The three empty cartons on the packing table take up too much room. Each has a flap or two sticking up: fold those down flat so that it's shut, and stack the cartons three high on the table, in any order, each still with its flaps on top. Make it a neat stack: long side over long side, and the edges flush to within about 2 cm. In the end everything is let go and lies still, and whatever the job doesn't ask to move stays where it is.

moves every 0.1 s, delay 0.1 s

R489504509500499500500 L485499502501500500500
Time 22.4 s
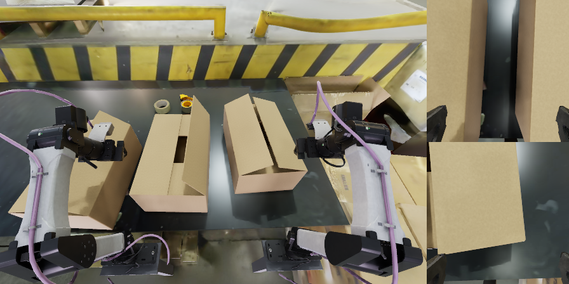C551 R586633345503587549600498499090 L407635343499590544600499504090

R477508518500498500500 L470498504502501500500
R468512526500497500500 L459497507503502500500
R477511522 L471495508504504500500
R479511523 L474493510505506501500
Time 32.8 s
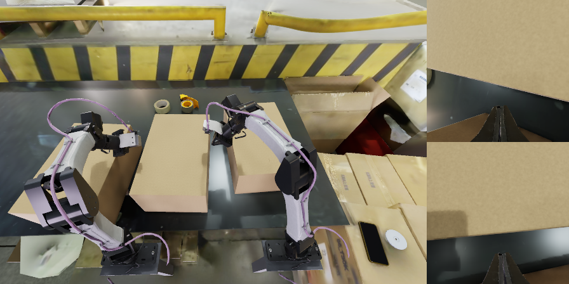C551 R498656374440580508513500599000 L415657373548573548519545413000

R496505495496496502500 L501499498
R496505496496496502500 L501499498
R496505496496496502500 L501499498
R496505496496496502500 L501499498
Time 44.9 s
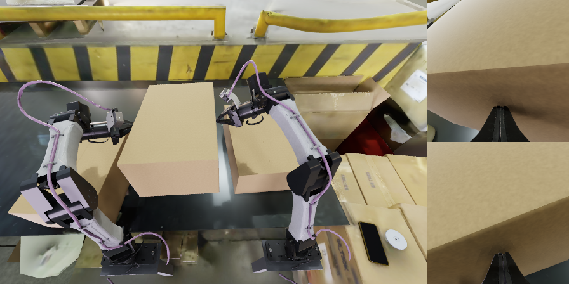C551 R502620375412546513528528592000 L429622372585529545536532412000

R505443494514502513500 L547441501499511489500
R507447495513501513500 L550444500499512490500
R510454497512500513500 L554453499499513490500
R511459499511500513500 L556456501500514491500
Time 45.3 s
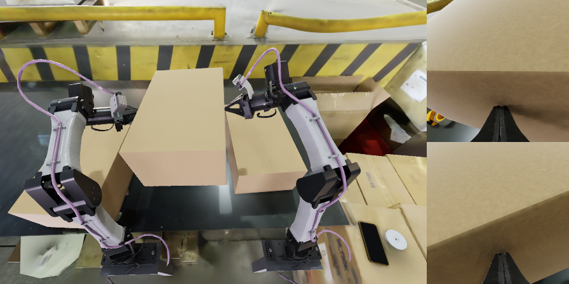C551 R510606376412538527537521591000 L438610375588526541533529410000

R512467501510498513500 L557464502501514492500
R512471501510497513500 L558469503502514492500
R513474502511495514500 L560474504503514492500
R514475502511494514500 L561476505504514493500
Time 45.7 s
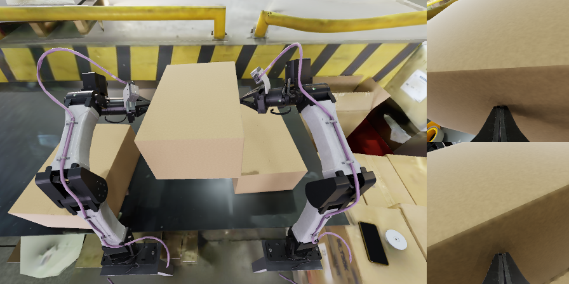C551 R522601380414532539546520586000 L450605379591523533527525407000

R513476504512492514500 L562479506504513493500
R512477505513491514500 L562482508504513493500
R511481505513489514500 L561481507506512493500
R511484504513488513500 L561480507508511493500
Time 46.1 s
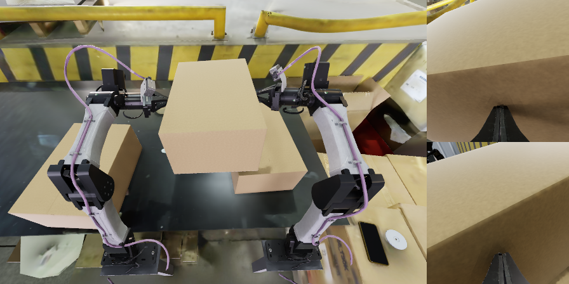C551 R536601387415523548552522582000 L464604384595519525521522405000

R499481497512487511500 L549480502508509494500
R499480496513487509500 L549479502509508494500
R501482497513487509500 L551479503510508494500
R508485499513487508500 L560481504511508494500
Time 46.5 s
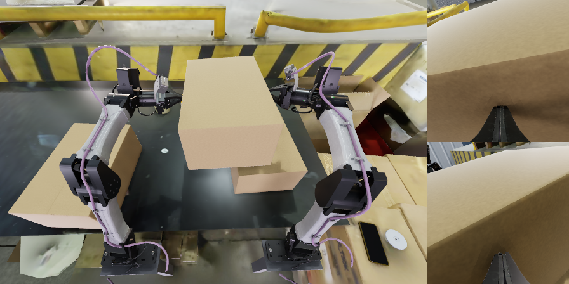C551 R546600392416514552554521581000 L475603387597514520517521404000

R514489502513489508500 L566484504511509494500
R514491502513489506500 L567484503511508494500
R512496502513489505500 L565479502512506493500
R499496498511487503500 L551472497513505494500
